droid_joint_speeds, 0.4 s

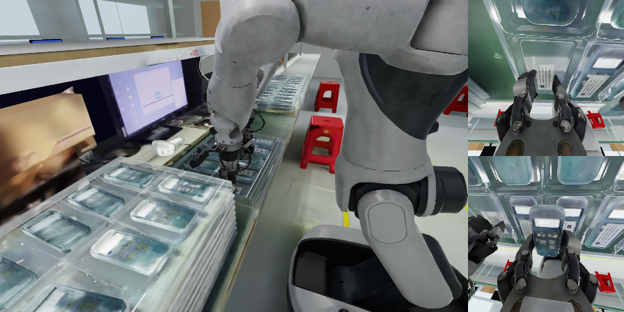R joints 20 -92 -43 -81 90 42 17, 378 42 53, 0 12 -99, -4 -99 -12, 52. L joints -16 -59 47 -96 -56 39 -25, 374 190 14, 0 0 -100, 2 -100 0, 30. Camera 157 718 457, 31 -81 -50, -93 -36 0

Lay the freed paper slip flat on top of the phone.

[0.05, -0.05, -0.09, 0.00, 0.10, -0.09, 0.01, 0.68, -0.16, -0.01, 0.09, -0.08, -0.10, -0.03, 0.01, 0.87]
